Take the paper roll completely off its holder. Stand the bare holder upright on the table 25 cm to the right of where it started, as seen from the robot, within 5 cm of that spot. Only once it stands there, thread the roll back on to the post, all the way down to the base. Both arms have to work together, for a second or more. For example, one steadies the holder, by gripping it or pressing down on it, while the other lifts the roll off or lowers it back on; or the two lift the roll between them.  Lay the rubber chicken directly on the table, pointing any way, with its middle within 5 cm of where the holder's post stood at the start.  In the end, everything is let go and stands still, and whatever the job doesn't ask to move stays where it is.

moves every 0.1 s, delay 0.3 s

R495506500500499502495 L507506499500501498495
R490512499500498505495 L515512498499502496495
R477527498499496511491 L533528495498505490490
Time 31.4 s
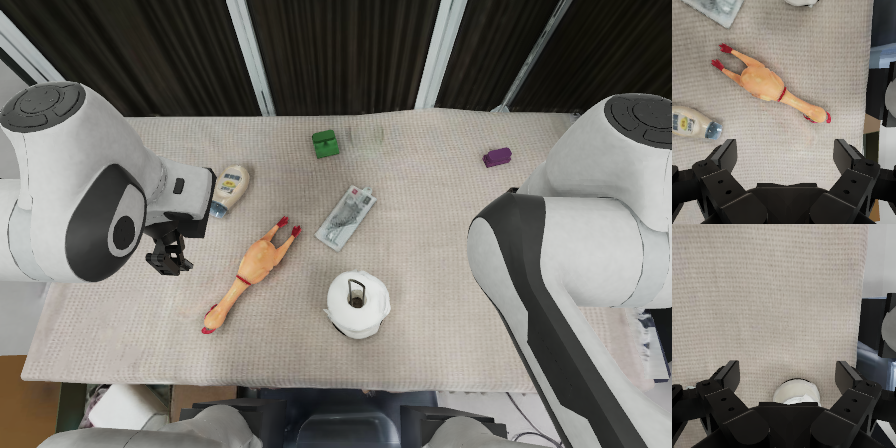C566 R562650299501600499498499400085e556564182 L436648306501600501494501400085e430564187

R464542497499494517495 L549543493497508485495
R456555496498492521491 L561557491496510482490
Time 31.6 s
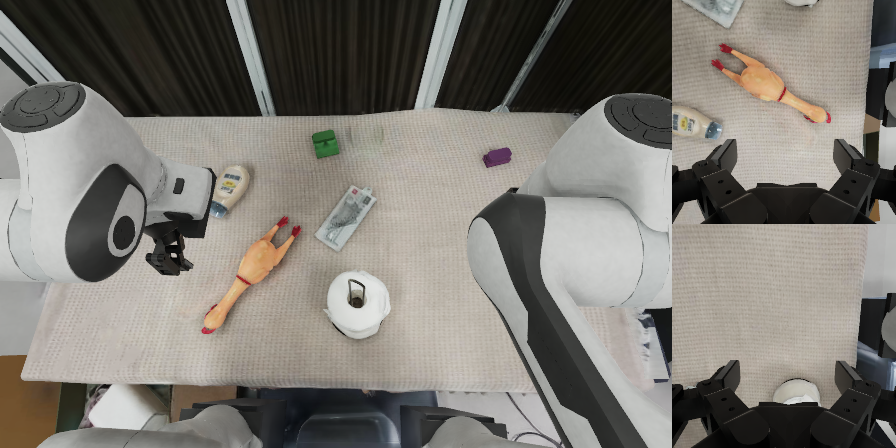C566 R562650299501600499498499400082e556564182 L436648306501600501494501400082e430564187

R452563495498491523495 L566565491495511480495
R451566496497490524491 L568567491494511480490
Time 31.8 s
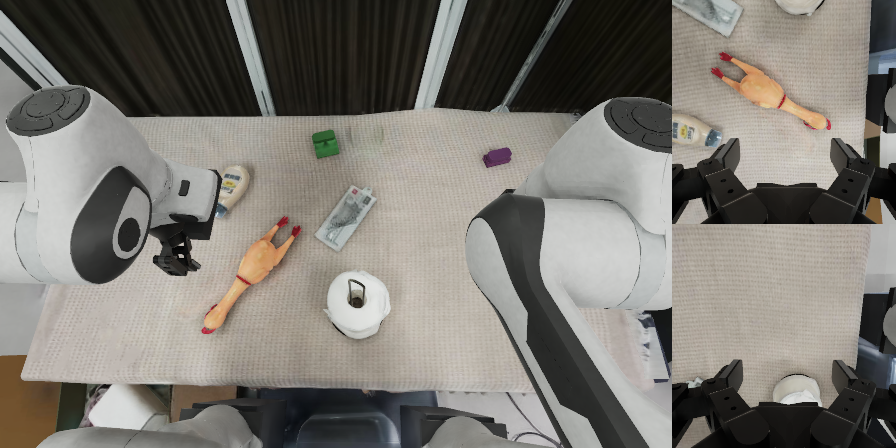C566 R559652299496600499499499400078e557564182 L440650305505600500492501400077e429564187

R451566496497490524495 L568568491494511480495
R454564496497491523493 L565565492494511481493
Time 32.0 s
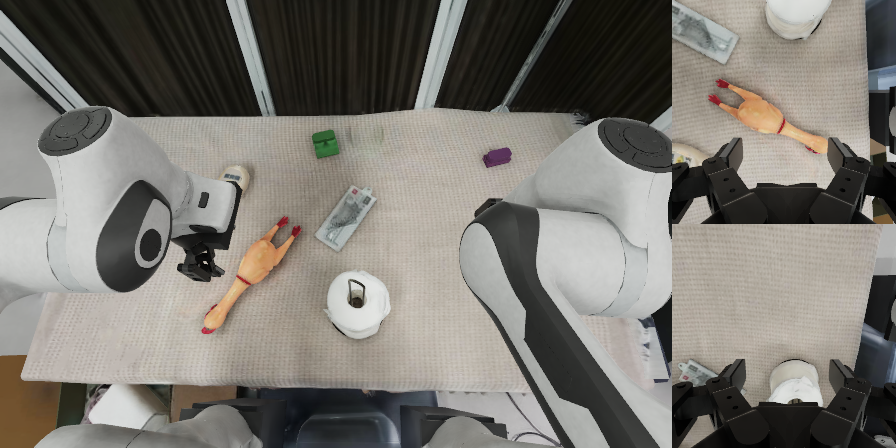C566 R552658298486599499503500400073e560563183 L449658304514599499487501401072e427563190

R456562497497492521500 L562564492494510482500
R467552498497493516500 L548553495495508486500
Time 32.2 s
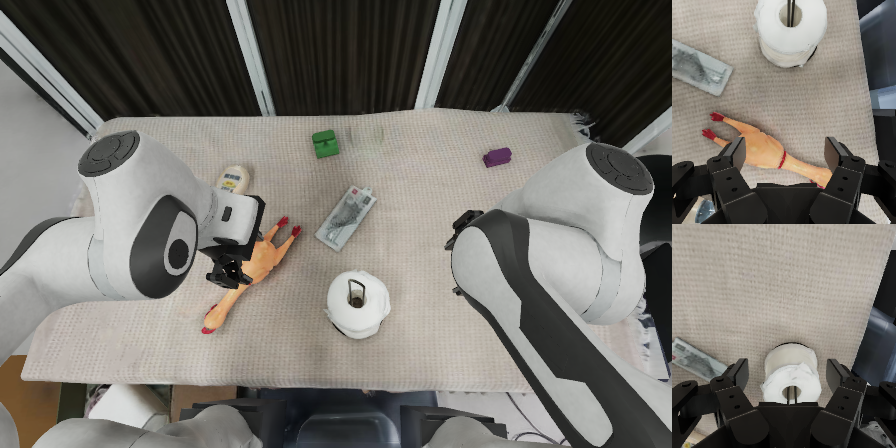C566 R544667298474597498508500400068e563562188 L460666302525597496482501402067e425561195

R476542499497495511500 L535543497496506490500
R487528500498497506500 L519528501498504495500
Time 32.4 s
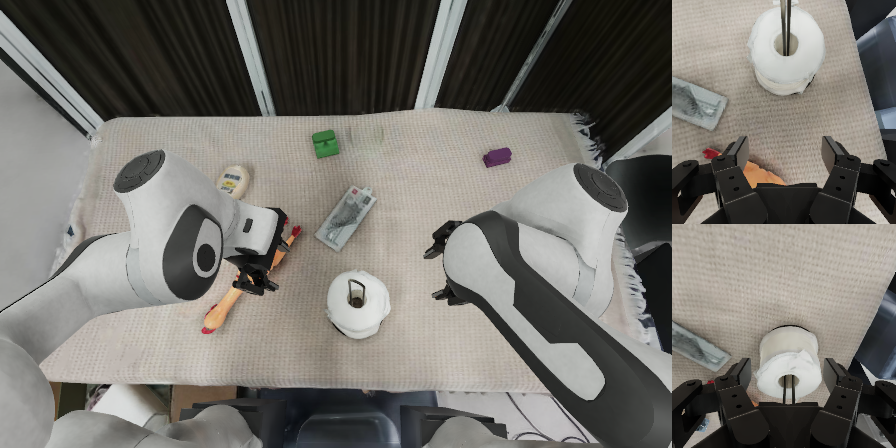C566 R537675297462592496513501401064e566559195 L471675300535593492476501403064e424558204

R494516502499498503500 L509515504499502498500
R498507503 L504506506
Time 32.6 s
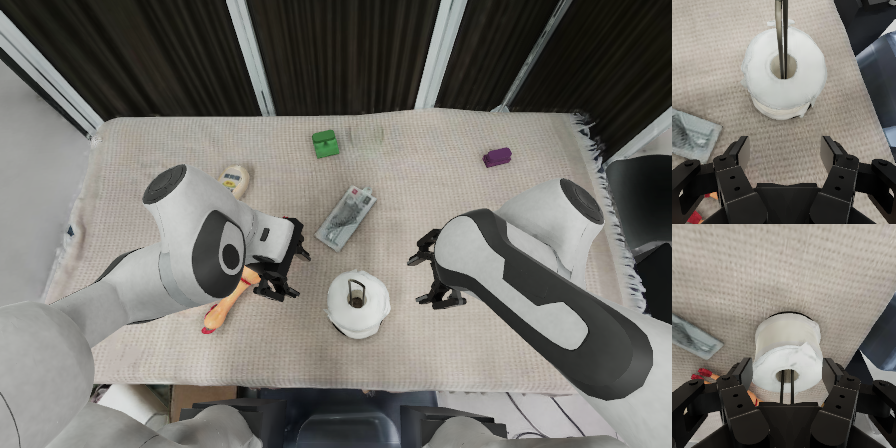C566 R531682296454589493516501401063e567558204 L479682299542590488472500404063e425557214

R499503504 L502503506
R499503504 L502503504
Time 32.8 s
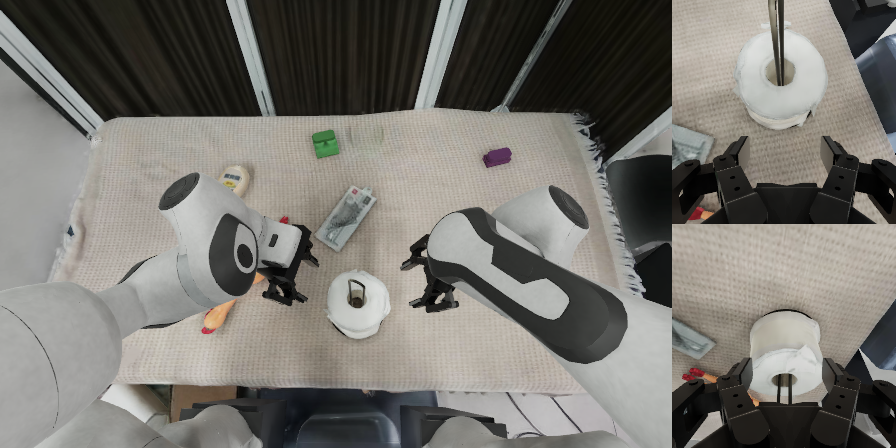C566 R529686295452587491517499402063e567557209 L481686298544589486470499405063e427556219

R499503503 L502504503
R499504502 L502504502
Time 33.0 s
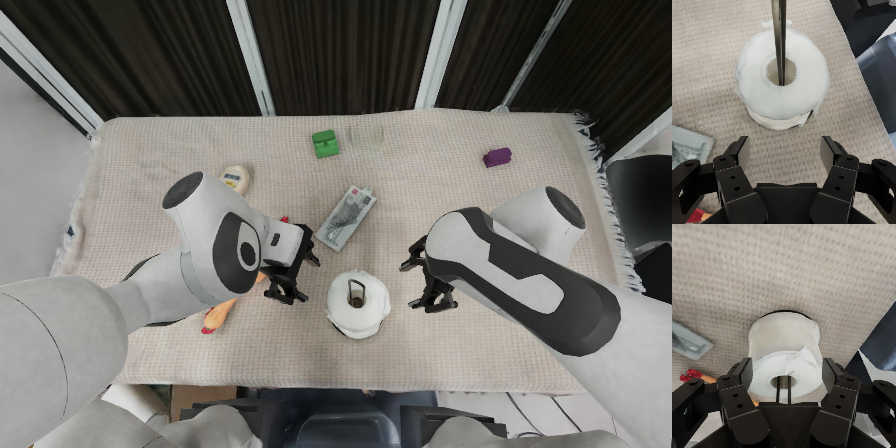C566 R529687295452587491518499402063e567557210 L482687298544589486470499405063e427556220

R500504502 L501504502
R500504502 L501503502
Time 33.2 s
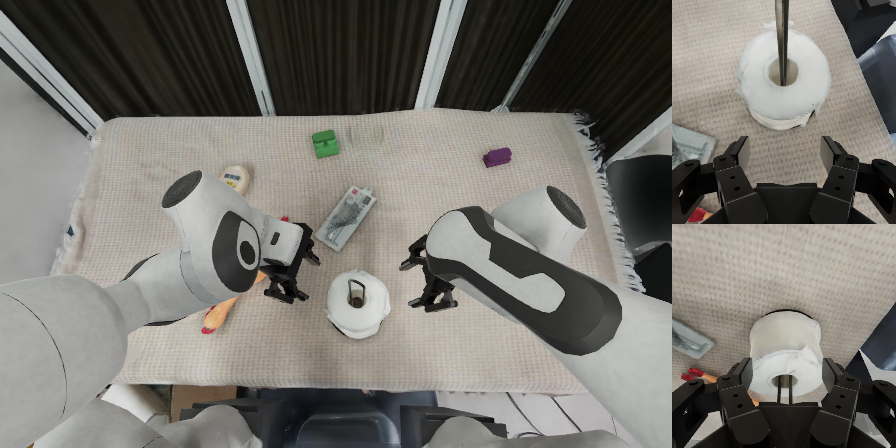C566 R529686296452587491518500402063e567557210 L482686299544589486470500405063e427556220

R500503502 L501502502
L500501501
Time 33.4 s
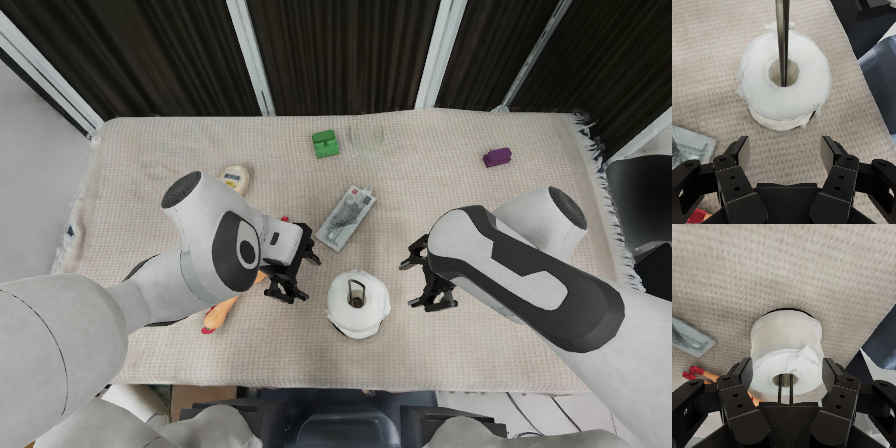C566 R529686296451587491518500402063e567557211 L482687299544588486470500405063e427556221

hold
hold
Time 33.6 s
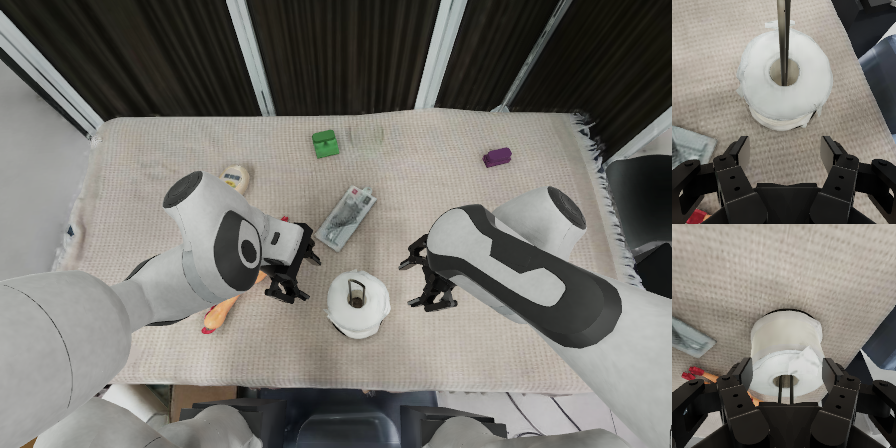C566 R529687296451587491518500402063e567556211 L482687299544588486470500405063e428556222

hold
hold
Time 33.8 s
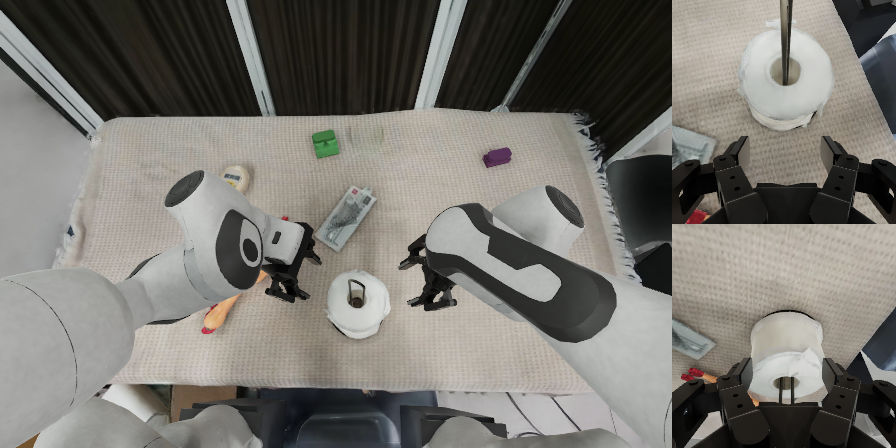C566 R529688297451587491518500402063e566556213 L482688299544589485470499405063e428556223

hold
hold
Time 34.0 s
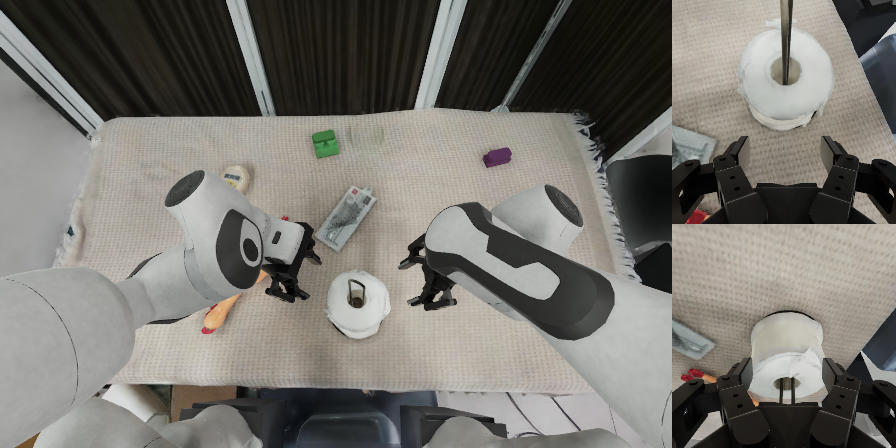C566 R529688297451587491518500402063e566556213 L482688299544589485470499405063e428556223

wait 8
R498505498 L502505499
R496510498 L503511498
R493525497 L507525497
R490540495 L510540494
R488553493 L512552493
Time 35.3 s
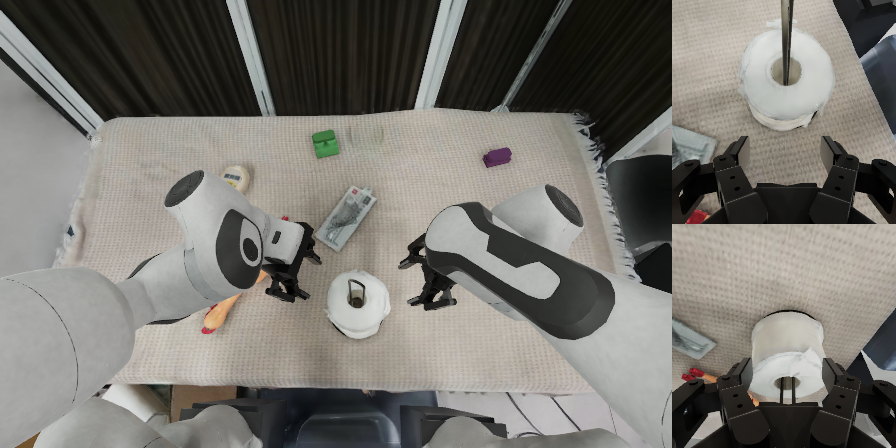C566 R529688297451586491518500402063e566556213 L482688300545588486470500405063e428556223

R489560493497498497500 L513559492498501503500
R488553493497498496500 L515551493498502504500
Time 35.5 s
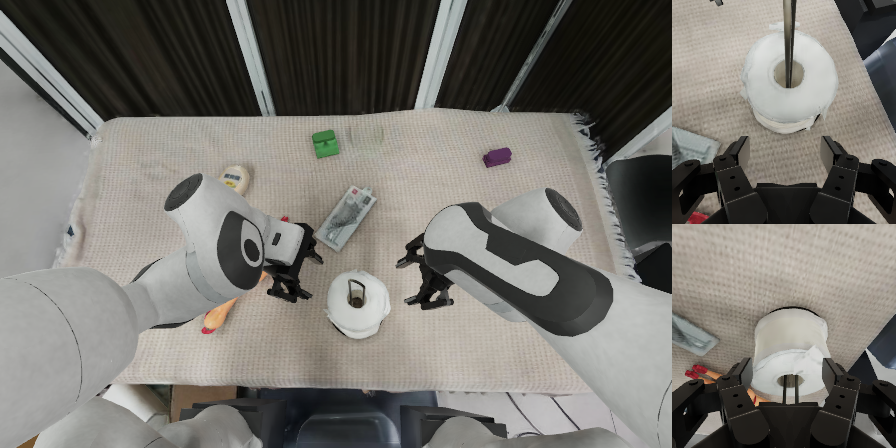C566 R527689297449586493517502402063e566556214 L483689300547588487471502404063e429556224

R487543496497498496500 L519541495498502504500
R484529500498499497500 L524527498498502503500
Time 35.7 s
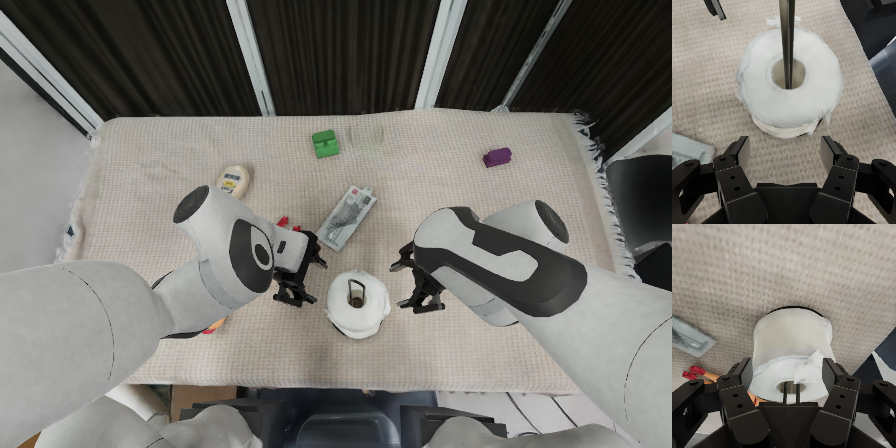C566 R524694296448585494517503401063e564556220 L485695298547587488471502404063e432556229

R480518502498499498500 L527517499
R481511502 L524511499
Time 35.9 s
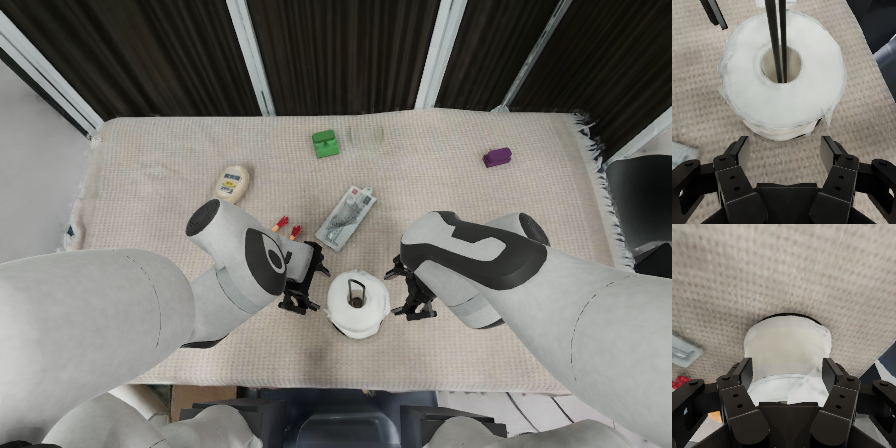C566 R522702294449585493517502402063e560556227 L487702296546588487471501404063e437557235

R484508501 L519509499
R488507500 L515507499
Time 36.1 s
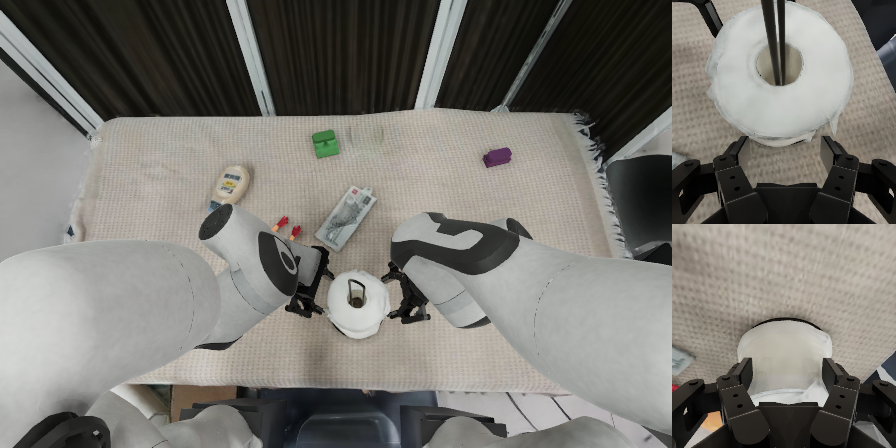C566 R520705294449586492517501401063e556557232 L489705295545588486470500405063e441558239

R489506500 L513505499
R490506500 L513505499
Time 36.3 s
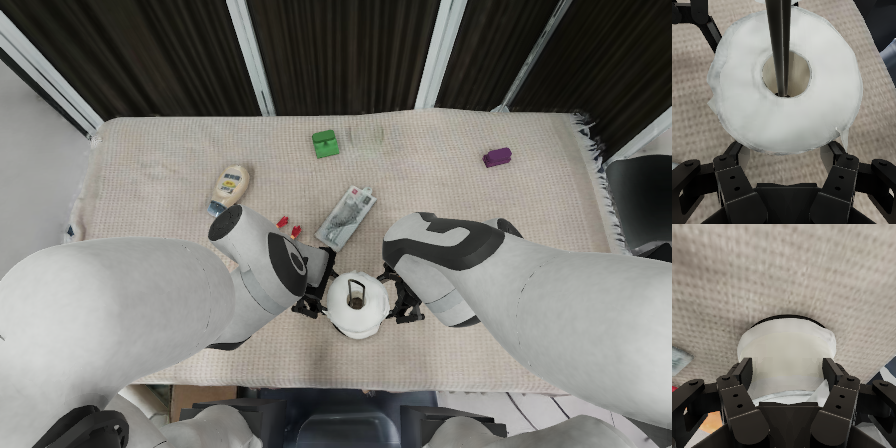C566 R518706294450586492517501401063e555557233 L492706295545588486470500405063e443558240

R491506500 L513505499
R491506500 L513505499
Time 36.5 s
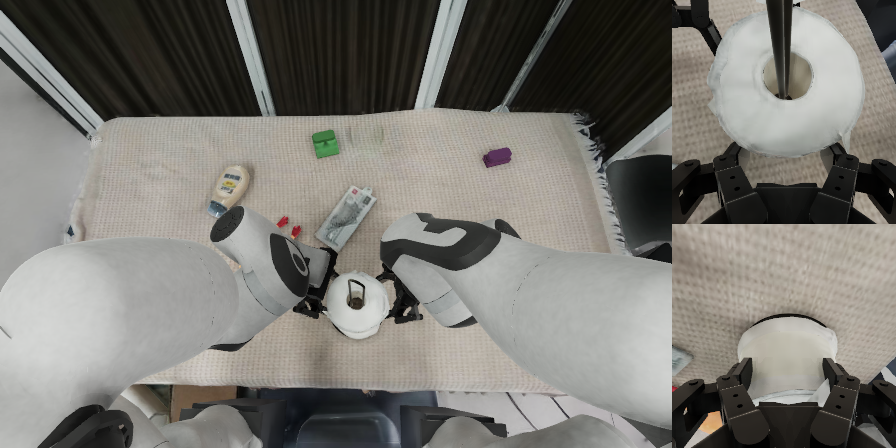C566 R518706294450586492517501401063e554557234 L492707295545588487470500404063e443558240

R491506500 L513505499
R491505500 L512504499
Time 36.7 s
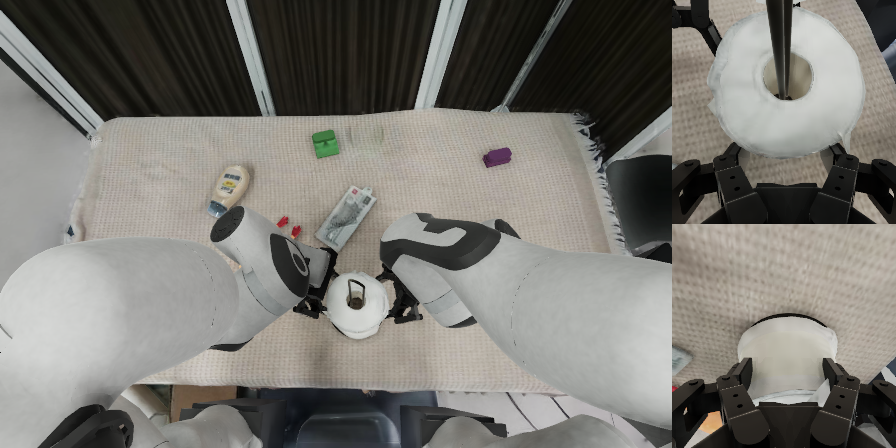C566 R517707294450586492517501401063e554557234 L492707295545588487470500404063e443558240

R491504500 L512504499
R491504500 L512503499
R491504500 L512503499
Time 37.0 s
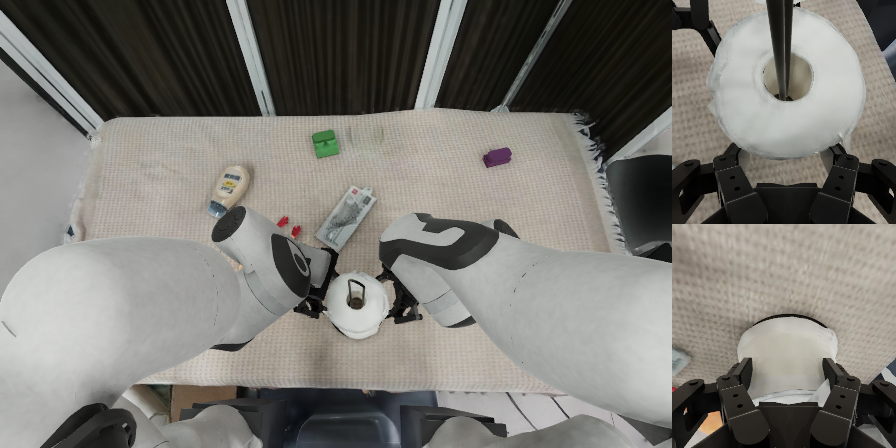C566 R517707294450586492517501401063e554557234 L492707295544589486470500405063e444558240

R491499499 L511499497
R491495497 L511494496
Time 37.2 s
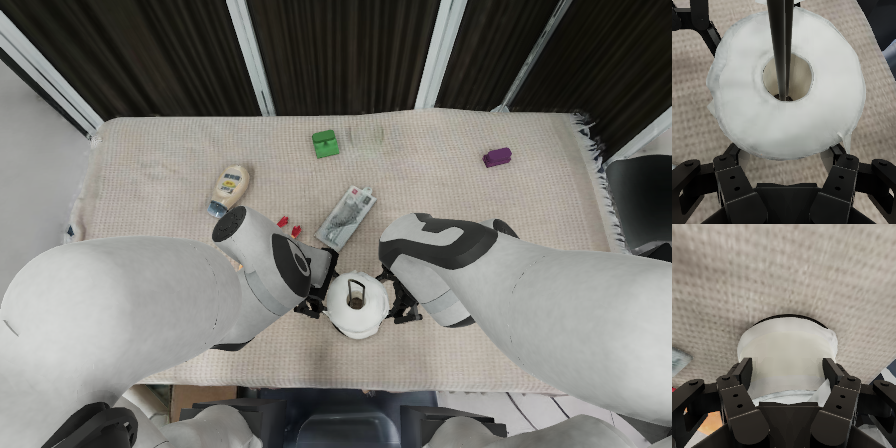C566 R517707294450586492517501401063e554557234 L492707295544589486470500405063e444558241

R492480495 L510479494
R492465494 L510463492
R492442493 L510441492
R492423492 L509421491
R491409489500501503500 L508407488499499496500
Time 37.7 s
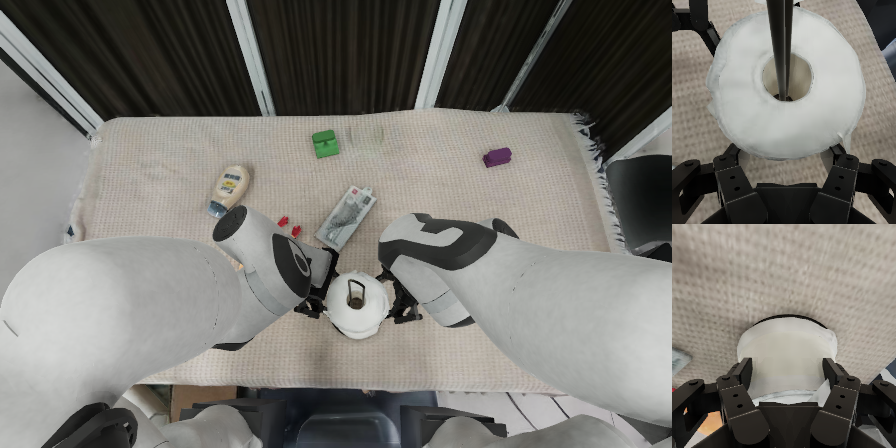C566 R517706294451587491518500402063e555557233 L492707296543589486469500405063e443558240

R491403487501501504500 L507399486499499496500
R488401484501501503500 L510397483499499496500
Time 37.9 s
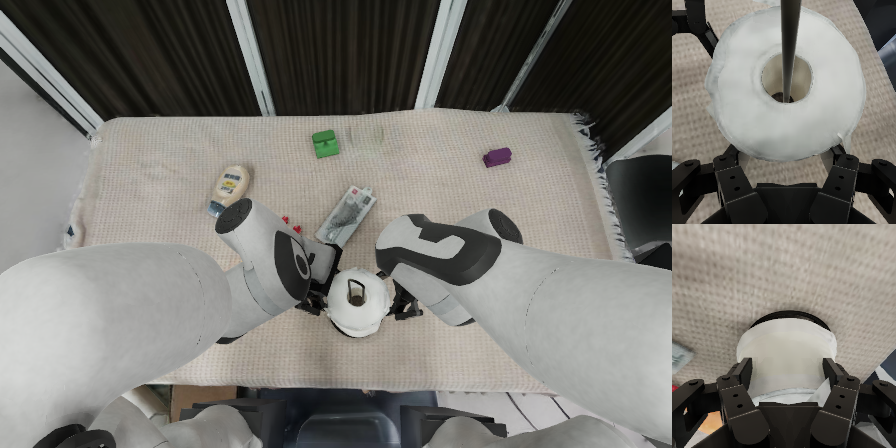C566 R518702295453588490519499402063e558556228 L493702297541590486469499405063e440557236

R487404483 L512399482
R488407484 L513402483
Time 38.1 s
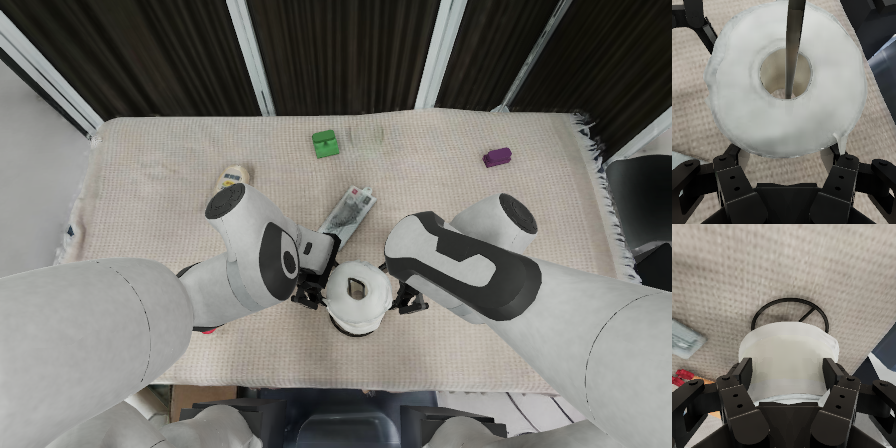C566 R518691296453588490519499402063e563556218 L492691298542590486469499405063e433556227

R489410487 L514404486
R495416494 L520410494
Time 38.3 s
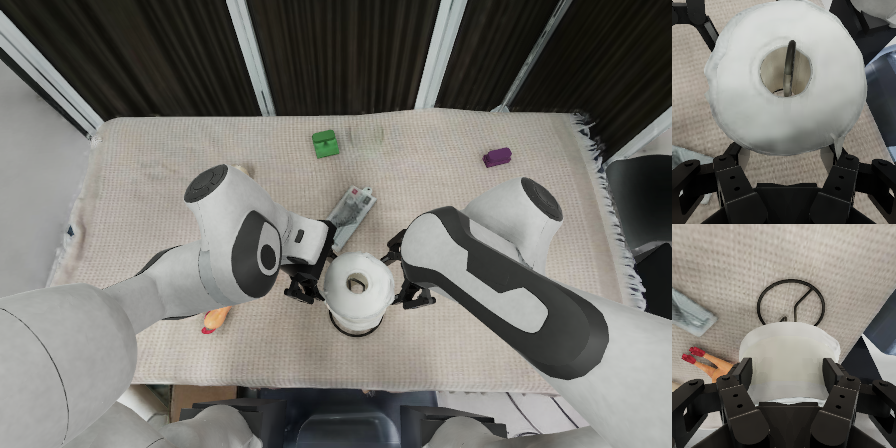C566 R518674295450586492519501402063e569558201 L491674297544589486469500405063e424557213

R504424502498501498500 L522417502
R519442517497502498500 L535437517499498502500
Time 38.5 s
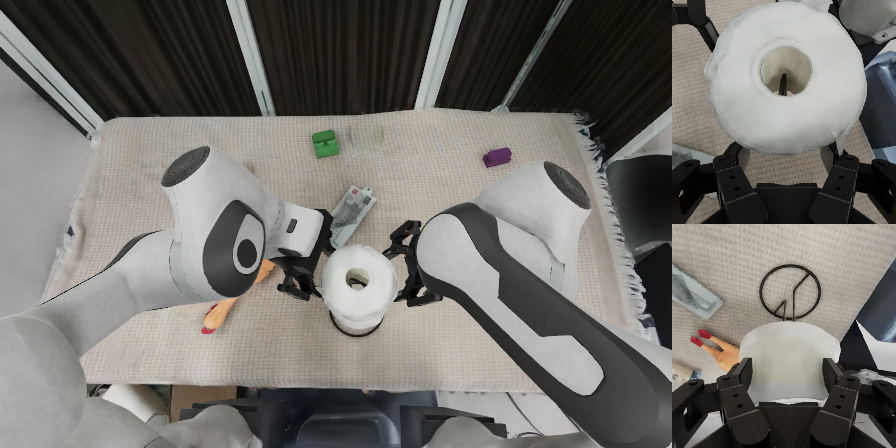C566 R517661295449586492519502402063e571561191 L492661296546588486469501405063e420559204

R531458530496502498500 L547454529498497502500
R543480542496502497500 L559478542497498503500
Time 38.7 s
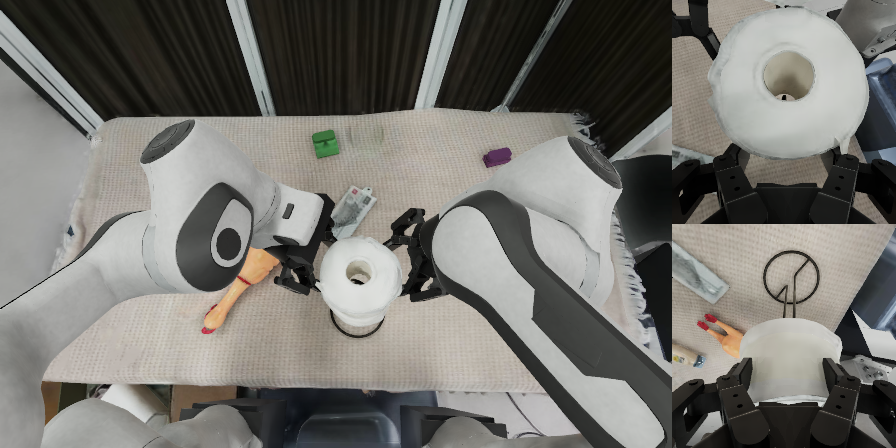C566 R517652295449586492520503402063e572563187 L493652296546588486468502405063e418560201

R551497552495502497500 L568498551495498503500
R553519557495500497500 L571521556494499503500
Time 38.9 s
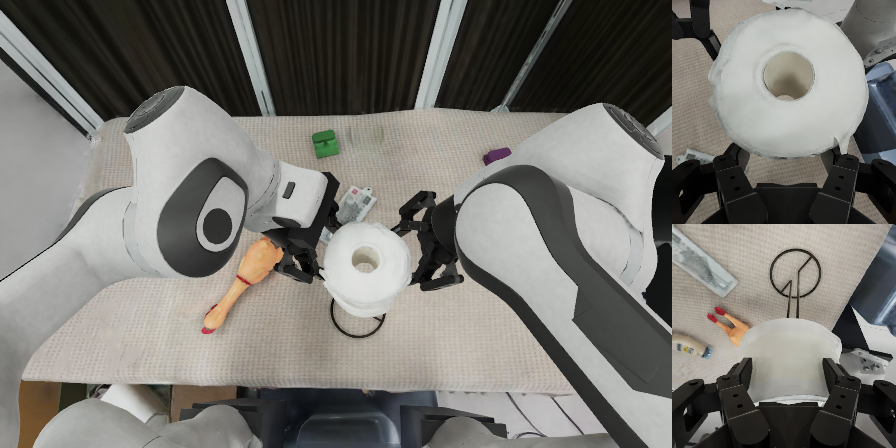C566 R520642297449586494520505402063e572564185 L496642299547588488468504405063e418560200

R554534558494500496500 L571537558495498502500
R549550554494499496500 L567552554495498502500
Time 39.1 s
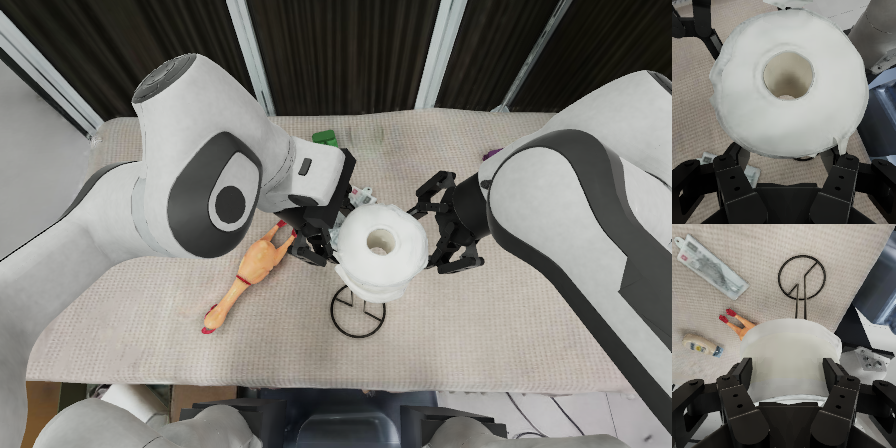C566 R526637303448585495518505402063e572563188 L502637304546588489469505405063e421559205

R545560550495499495500 L562560550496498501500
R541566547496499496500 L558562547497499500500
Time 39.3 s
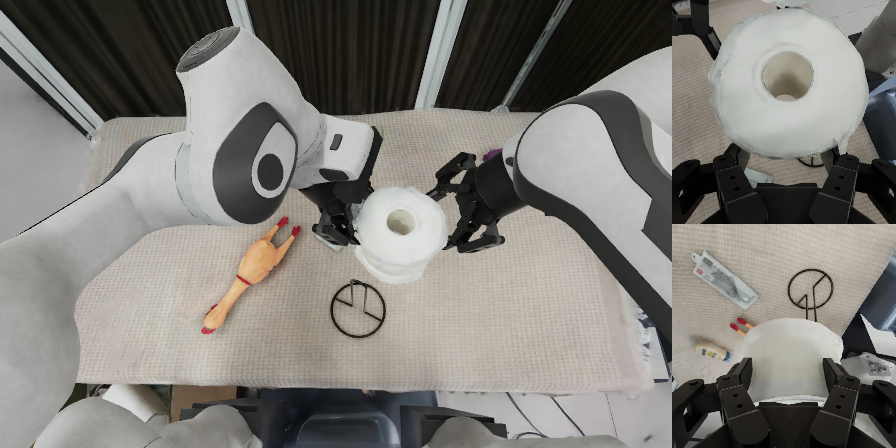C566 R534639310447585495517505402063e571560196 L509639312545588488468504405063e427556215

R538567546497500498500 L555562545
R537566545497500499500 L554561546
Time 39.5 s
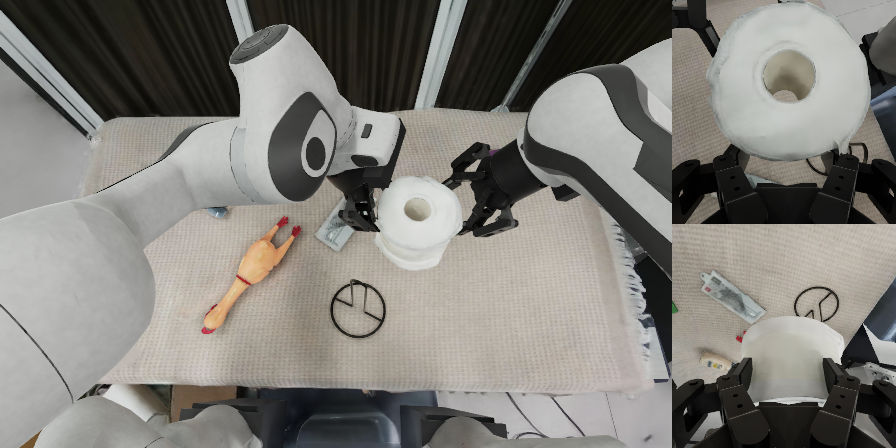C566 R542646318448585494518504402063e569557207 L518647319544589487469502405063e435556227

R538565545 L555560546
R535565542497500499500 L552561543
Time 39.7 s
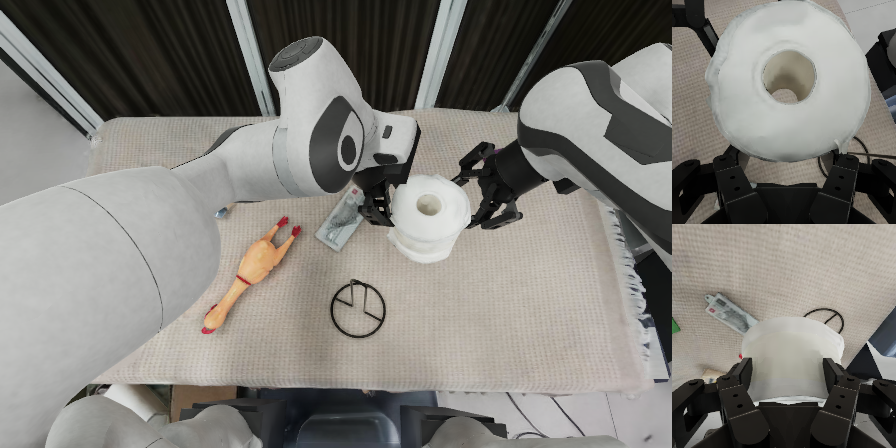C566 R549656324450587493519503402063e567556218 L524657326544589486469500405063e442558238

R533566540 L549561540
R523568530 L539563530
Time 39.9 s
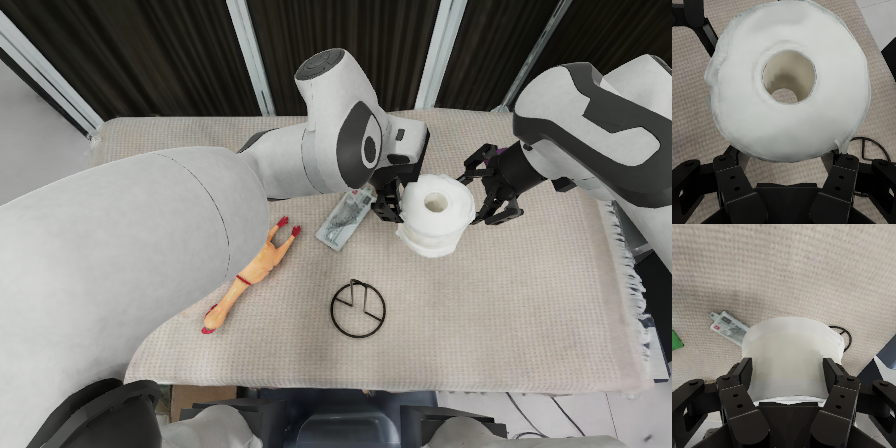C566 R555665330450587493519502402063e564557230 L530667332543589486469500405063e449561247

R515570521 L531564522
R506567512 L522561513
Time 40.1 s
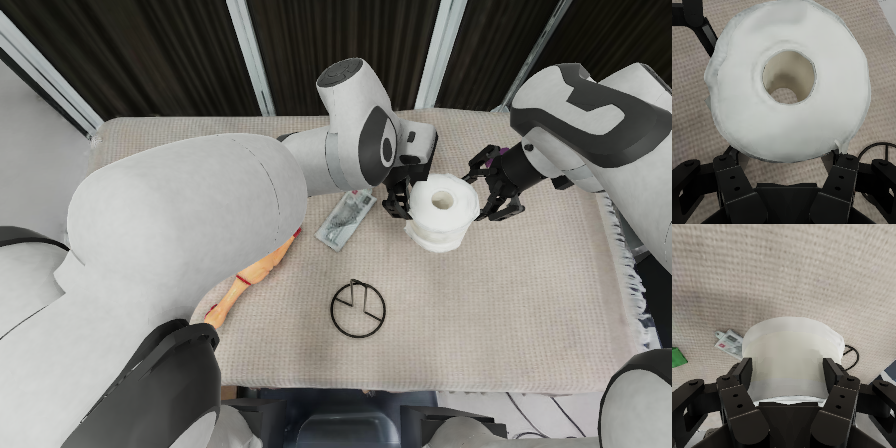C566 R560675336451587493519502402063e562559242 L536677337543589486469499405063e455566256

R501562507 L517557508
R498549505 L514544505
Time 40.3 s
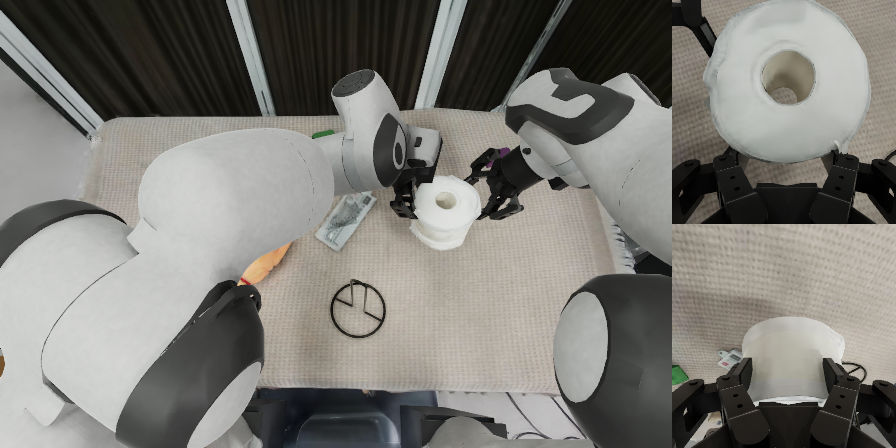C566 R564685340451587492519502402063e560563252 L540687341543589485469499405063e460572263

R497538504 L513532505
R497523504 L512518505
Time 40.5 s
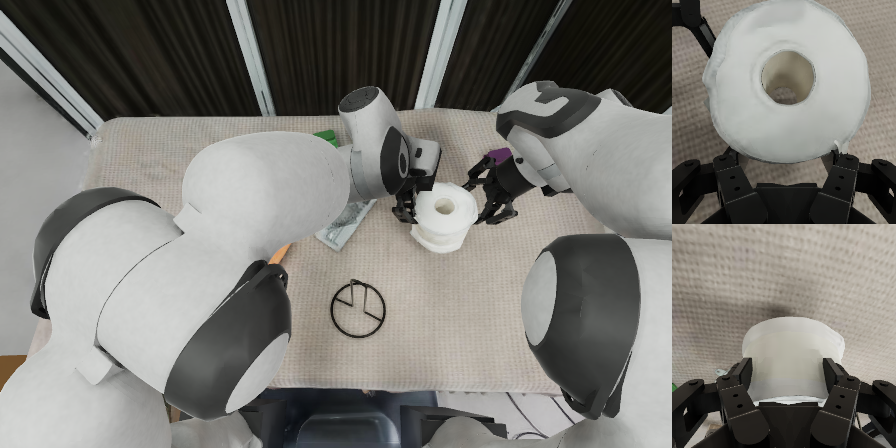C566 R566696342452587491519501402063e558567260 L541698343543589485469499405063e463577268

R497513504 L512508506500499497500
R494505504500502503500 L511502505
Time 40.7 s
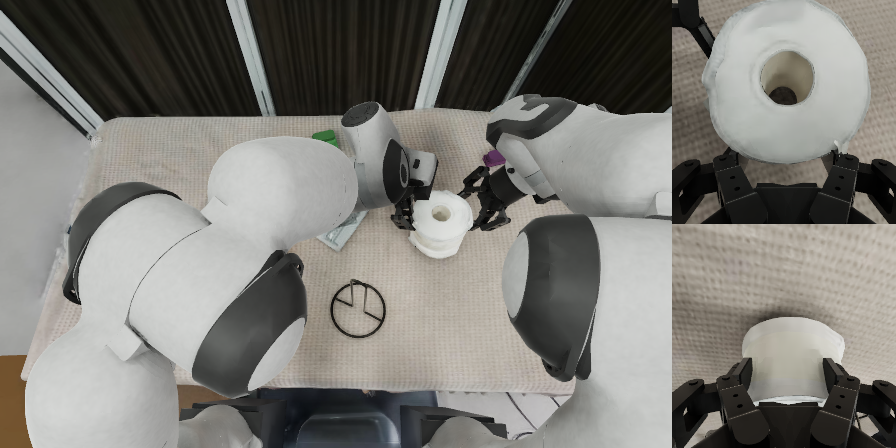C566 R566704342453588491519500402063e557571266 L541706343542589485469499405063e466580271

R493502504 L509500505
R493502504 L508500505
